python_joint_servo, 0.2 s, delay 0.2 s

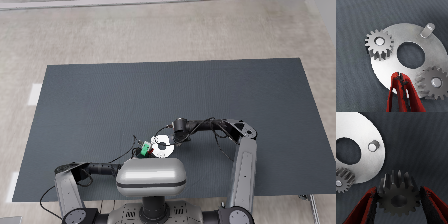R joints 25 154 -64 -17 -90 82, 367 -101 105, 0 1 -100, 17 -99 -1, 42. L joints 5 146 -45 90 72 -71, 342 46 56, 59 -47 -66, -54 -84 12, 0. Camera 74 -44 1205, 40 0 -92, -3 -100 -1
right.servo_j([0.439, 2.682, -1.111, -0.302, -1.577, 1.430])
right.gripper.move(0.042)
left.servo_j([0.091, 2.541, -0.788, 1.569, 1.259, -1.243])
left.gripper.move(0.000)

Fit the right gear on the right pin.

right.servo_j([0.464, 2.729, -1.162, -0.283, -1.578, 1.435])
right.gripper.move(0.025)
left.servo_j([0.155, 2.480, -0.826, 1.719, 1.087, -1.210])
